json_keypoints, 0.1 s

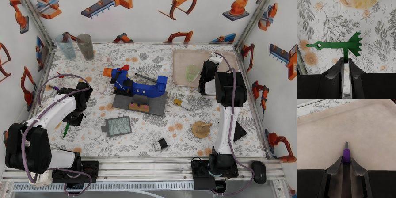R 561 -374 21, 87 -42 -26, -44 -90 -1, 11. L 192 330 81, 4 55 -84, 99 -15 -6, 7. Camera -172 7 954, 49 -2 -87, -1 -100 2
{"right": {"points": [456.3, -323.2, 51.3, 567.5, -359.9, 20.6, 553.9, -387.8, 20.4]}, "left": {"points": [187.5, 264.0, 181.0, 205.3, 327.6, 79.9, 178.3, 331.7, 81.4]}}

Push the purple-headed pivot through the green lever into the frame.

{"right": {"points": [456.4, -323.3, 51.3, 565.1, -364.9, 20.6, 556.3, -382.9, 20.5]}, "left": {"points": [160.6, 268.8, 204.5, 186.4, 322.2, 99.8, 167.7, 329.2, 100.6]}}
